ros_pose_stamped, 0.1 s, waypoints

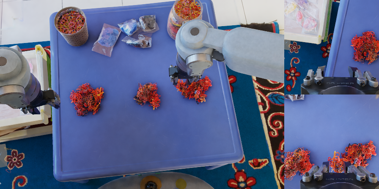R 426 -128 64, 0 1 -100, -9 -100 -1, 31. L 369 270 123, 0 0 -100, 19 -98 0, 52. Camera 117 26 994, 29 -3 -96, -11 -99 0
right_pose: {position: {x: 0.4261, y: -0.1284, z: 0.0635}, orientation: {x: -0.999, y: 0.046, z: 0.000, w: 0.005}}
right_gripper: {position: 0.0306}
left_pose: {position: {x: 0.3689, y: 0.2702, z: 0.1234}, orientation: {x: 0.996, y: 0.093, z: -0.002, w: 0.000}}
left_gripper: {position: 0.0520}

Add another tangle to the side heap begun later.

right_pose: {position: {x: 0.4510, y: -0.1514, z: 0.0198}, orientation: {x: -0.997, y: 0.077, z: -0.001, w: -0.002}}
right_gripper: {position: 0.0202}
left_pose: {position: {x: 0.3691, y: 0.2696, z: 0.1242}, orientation: {x: 0.995, y: 0.095, z: -0.001, w: 0.000}}
